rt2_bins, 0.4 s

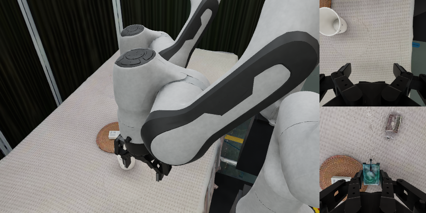R 493 70 82, 0 0 -100, -88 -48 0, 33. L 327 344 170, 0 1 -100, -100 2 0, 85. Camera 147 643 692, 31 -69 -66, -91 -41 1

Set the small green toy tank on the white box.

0 133 154 129 129 128 126 255 128 128 128 128 128 128 0
